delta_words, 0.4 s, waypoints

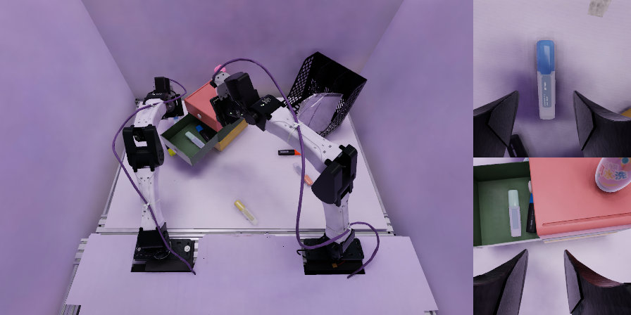R -66 583 542, -57 53 63, 74 0 67, 42. L -328 790 734, -13 78 62, 98 0 21, 64. Camera 854, -2 85 52, 100 2 0

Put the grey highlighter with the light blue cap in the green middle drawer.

R right 0 tipaway 0 open 1 L left 5 down 65 away 14 tipaway 0 open 1
